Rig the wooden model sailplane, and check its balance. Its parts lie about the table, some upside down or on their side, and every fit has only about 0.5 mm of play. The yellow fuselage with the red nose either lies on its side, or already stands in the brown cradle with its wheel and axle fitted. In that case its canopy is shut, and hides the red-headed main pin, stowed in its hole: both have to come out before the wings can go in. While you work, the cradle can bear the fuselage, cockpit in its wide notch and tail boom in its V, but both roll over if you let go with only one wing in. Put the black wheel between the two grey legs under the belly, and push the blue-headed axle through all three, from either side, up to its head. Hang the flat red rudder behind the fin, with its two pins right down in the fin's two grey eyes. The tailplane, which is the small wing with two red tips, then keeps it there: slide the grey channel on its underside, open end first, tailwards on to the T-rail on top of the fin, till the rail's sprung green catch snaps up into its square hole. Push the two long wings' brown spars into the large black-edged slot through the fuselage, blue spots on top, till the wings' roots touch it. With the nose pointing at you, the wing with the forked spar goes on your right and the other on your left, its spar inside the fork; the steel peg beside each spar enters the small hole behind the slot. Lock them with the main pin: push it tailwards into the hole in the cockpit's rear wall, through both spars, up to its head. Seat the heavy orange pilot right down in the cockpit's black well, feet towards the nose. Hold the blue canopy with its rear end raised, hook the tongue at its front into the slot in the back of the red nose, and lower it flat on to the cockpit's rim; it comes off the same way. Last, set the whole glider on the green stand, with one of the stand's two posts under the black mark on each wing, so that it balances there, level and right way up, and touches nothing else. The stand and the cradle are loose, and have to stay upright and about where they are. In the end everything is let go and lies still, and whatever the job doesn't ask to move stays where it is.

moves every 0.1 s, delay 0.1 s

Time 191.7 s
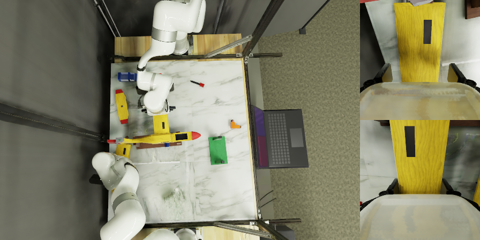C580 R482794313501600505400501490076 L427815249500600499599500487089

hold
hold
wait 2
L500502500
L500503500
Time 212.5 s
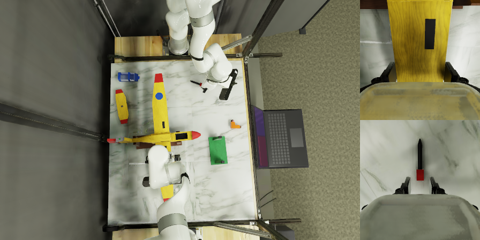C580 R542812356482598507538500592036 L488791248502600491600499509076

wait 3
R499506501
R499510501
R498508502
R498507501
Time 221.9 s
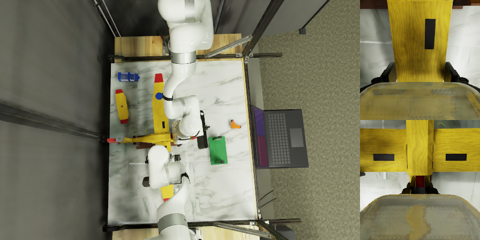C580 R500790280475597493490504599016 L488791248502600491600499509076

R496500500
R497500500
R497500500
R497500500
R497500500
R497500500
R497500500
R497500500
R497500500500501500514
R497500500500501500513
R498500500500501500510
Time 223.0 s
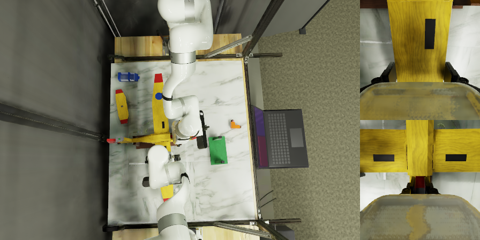C580 R499790280475597493491504599024 L488791248502600491600499509076

hold
hold
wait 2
R500498500
R501496500
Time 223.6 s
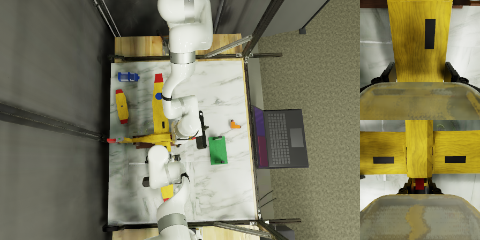C580 R499790280475597494491504600026 L488791248502600491600499509076

R500489501500498499500
R499482502501497499500
R492475505501495499540
R486471507502491499540
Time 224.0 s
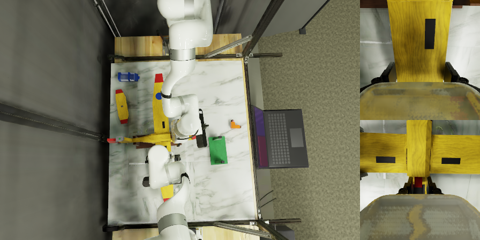C580 R498784282476597494485503599037 L488791248502600491600499508076

R478469510503488499538
R473469512503486498519
R469468513503486497509
R468469514504485498500
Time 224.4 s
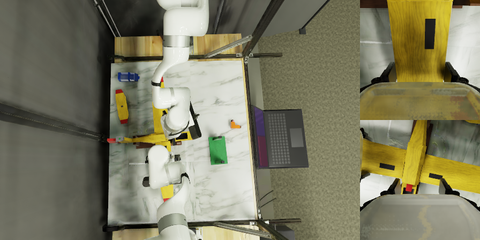C580 R487771287480598495464498593075 L488791248502600491600499508076

R468469513504485498500
R469468512504485497500
R469468512503485498500
R469468511503485498500
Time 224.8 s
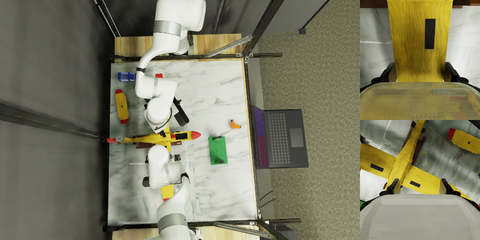C580 R474759293484599498442493581075 L488791248502600491600499508076

R469468512504485498500
R468467511503485498500
R472470510502487498500
R475474508502489498500
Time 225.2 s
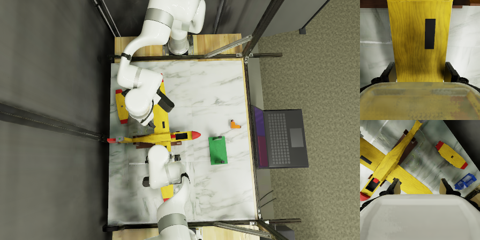C580 R462746299488599501424490565075 L488791248502600491600499508076

R483482505502492499500
R488488503501496500500
R495495501
R498499500
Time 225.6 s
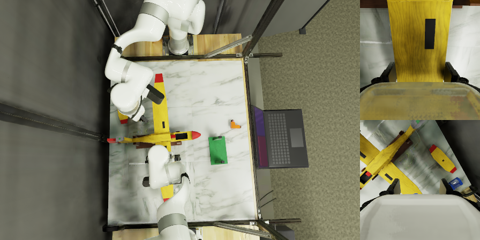C580 R456741300489599502419490558075 L488791248502600491600499508076

hold
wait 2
R499503500500499500500
R495509500500496499500
R489519502501494498500
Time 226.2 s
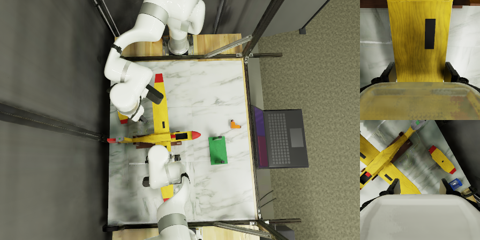C580 R455742300489599501417490555075 L488791248502600491600499508076

R483530504502492498500
R478539506502489498500
R476546510502487497500
R474552515503486497500
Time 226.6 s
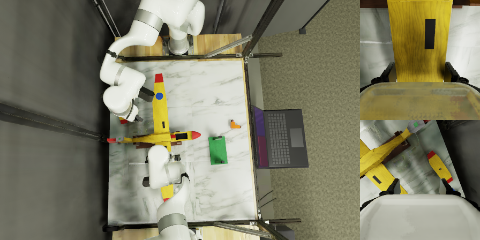C580 R446756301491600500409492540075 L488791248502600491600499508076

R473556519503485497500
R474558523502485496500
R475558528502485496500
R477558533502485497500
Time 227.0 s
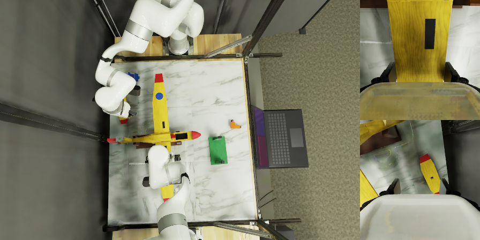C580 R434779309495600500401495516075 L488791248502600491600499508076

R480556535501485497500
R484553537501486497500
R488548537501488497500
R492542535501489497500
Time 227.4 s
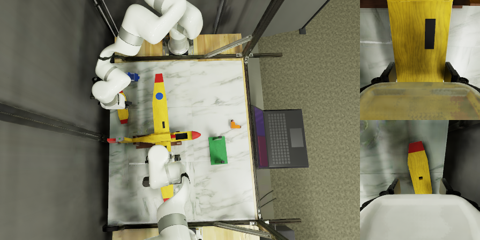C580 R426800323498600499400498493075 L488791248502600491600499508076

R494536532501491498500
R497529527501493499500
R499521521501494499500
R500512512500497499500
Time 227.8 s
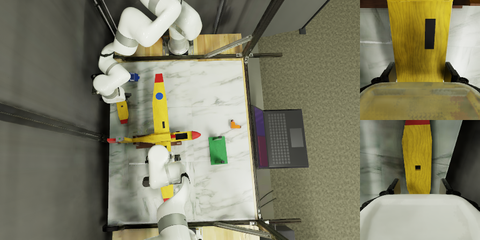C580 R424811333499600500402499480075 L488791248502600491600499508076

R500505505
R500501502
R500501501
R501501500
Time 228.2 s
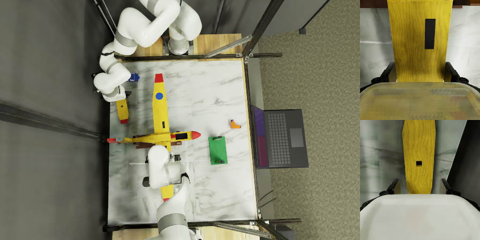C580 R424813335500600500402500480075 L488791248502600491600499508076

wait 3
R500505500
R501510499
R501513500
R501513500
R501511501
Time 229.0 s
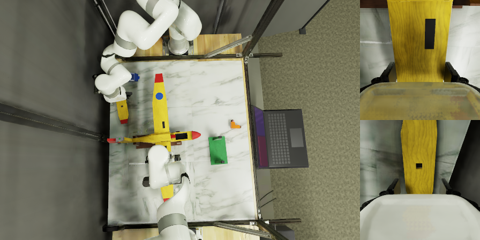C580 R424817334499600500402499480075 L488791248502600491600499508076

R501508501
R500504500
hold
R500500500500500500460
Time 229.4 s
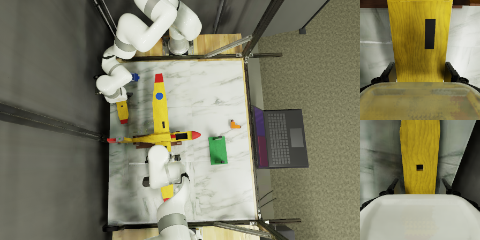C580 R424819335500600500402500480075 L488791248502600491600499508076

R500499499500500500460
R499499499500500500460
R499499499500500500460
R500500500500500500460
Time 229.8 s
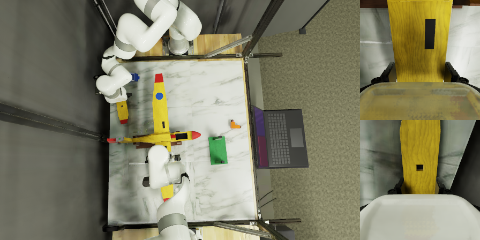C580 R424819335500600500402500480056 L488791248502600491600499508076

R500500500500500500460
R500498500
R500497500
R500491500
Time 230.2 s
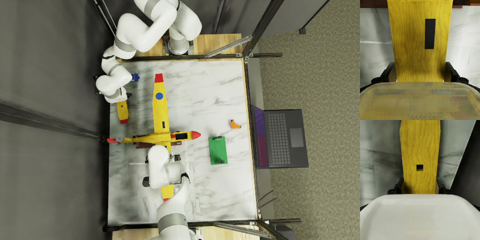C580 R424819335500600500402500480056 L488791248502600491600499508076

R500487500
R499478497
R500472495
R499462490
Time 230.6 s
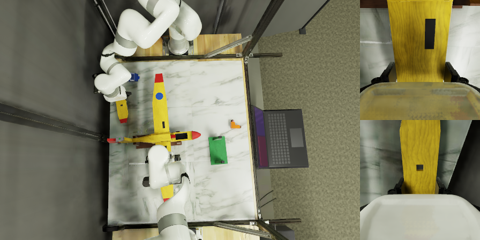C580 R425811334501600501402501480056 L488791248502600491600499508076

R499457488
R498452485498501501490
R499450484
R499449484
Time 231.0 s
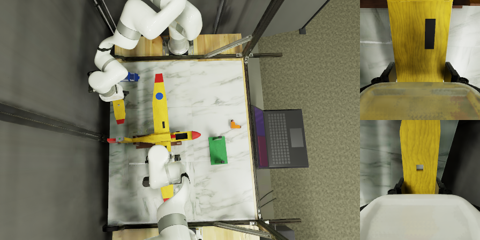C580 R426793330501600500402501481056 L488791248502600491600499508076

R499448484
R499448484499501501490
R498448483
R498448483
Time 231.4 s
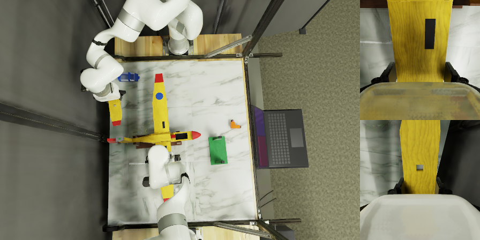C580 R426773324501600501402502483056 L488791248502600491600499508076

R499448483498501502490
R499453485
R499459487
R498472491
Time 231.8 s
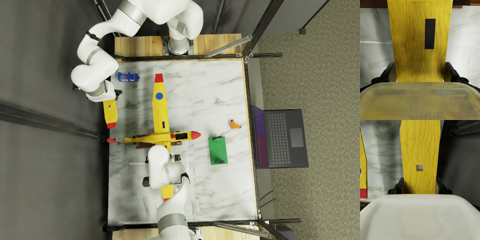C580 R427754319500600499401500484056 L488791248502600491600499508076

R498481493
R500491497
R500497498
hold
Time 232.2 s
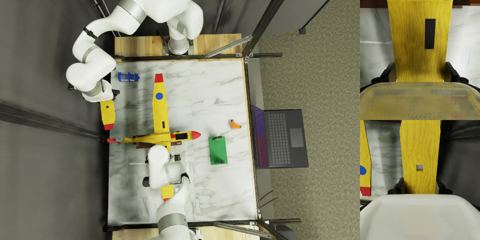C580 R426750317500600499401500483056 L488791248502600491600499508076

hold
R504504490500501500490
R515516465499502500490
R531530439498503499490
R544539429498504498490
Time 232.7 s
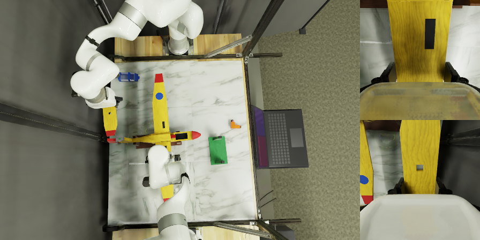C580 R433756304500600497401499488056 L488791248502600491600499508076

R546537436498503499490
R533525459
R514510484
R502501496
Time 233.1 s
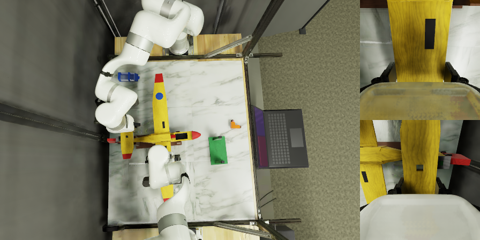C580 R447767286501600495400500490056 L488791248502600491600499508076

hold
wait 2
R500502500
R500504501
R500505502
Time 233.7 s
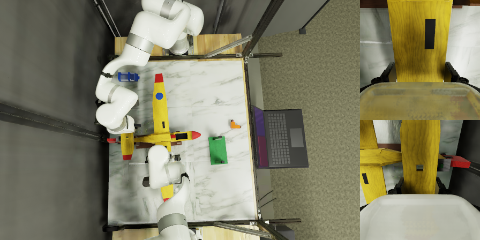C580 R446767285501600495400500490056 L488791248502600491600499508076

R500505501
R500505501
R500504501
R500504501
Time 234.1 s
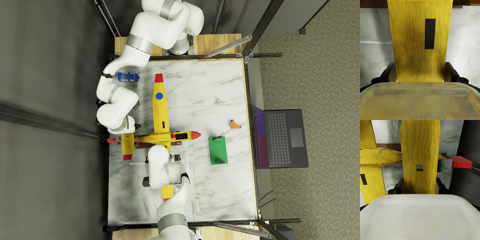C580 R446769286501600495400500490056 L488791248502600491600499508076

R500504501
R501505501
R501504501
R500503501
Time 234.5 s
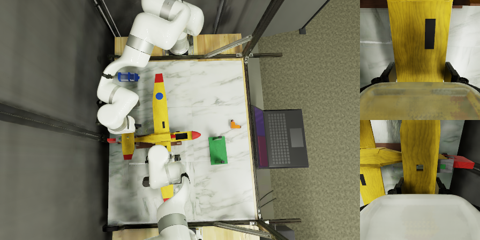C580 R446770286501600495400500490056 L488791248502600491600499508076

R500504501
R500503500
hold
R500500500
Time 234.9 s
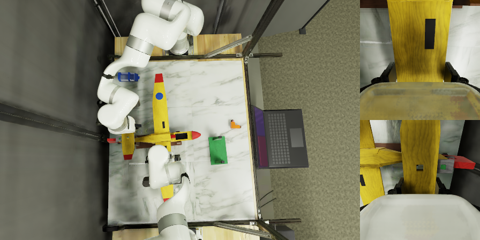C580 R446770285500600495400500490056 L488791248502600491600499508076

hold
hold
hold
R498500500
R496500500
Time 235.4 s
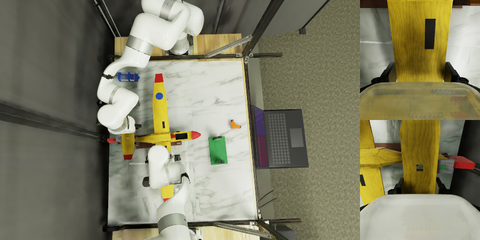C580 R446770285501600495400500490056 L488791248502600491600499508076

R495501500
R495501500
R495501500
R495501500
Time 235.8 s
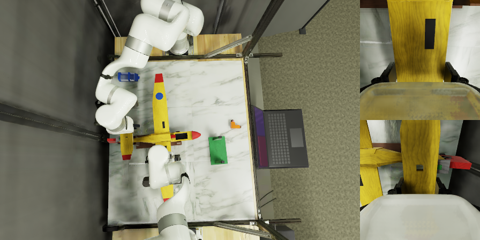C580 R444770285501600495400500490056 L488791248502600491600499508076

R496501500
R495501500
R493501500
R492501500
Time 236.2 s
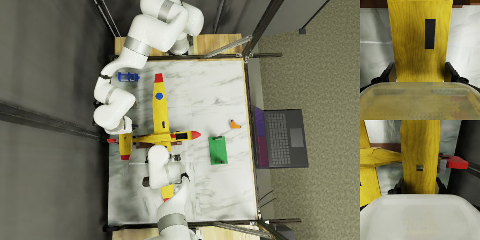C580 R442770285501600495400500490056 L488791248502600491600499509076

R496501500
R496501500
R495500500
R495501500
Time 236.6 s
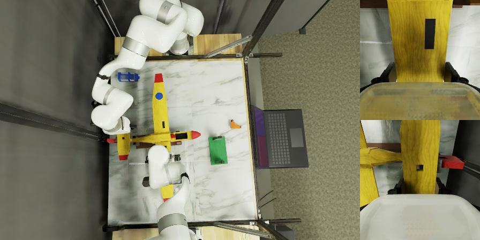C580 R440770285501600495400500490056 L488791248502600491600499509076

R496501500
R496501500
R495500500
R497500500
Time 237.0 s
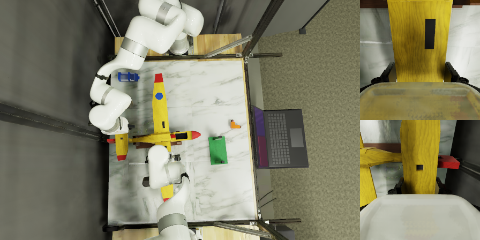C580 R439770285501600495400500490056 L488791248502600491600499509076

R496501500
R496501500
R495501500
R497500500
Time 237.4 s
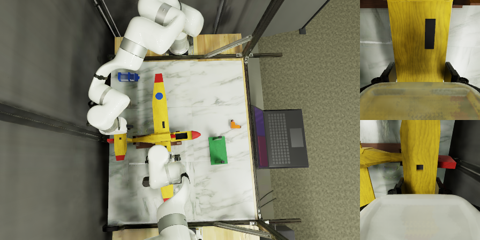C580 R437770285501600495400500490056 L488791248502600491600499509076

R497500500
R496501500
R495501500
R496501500
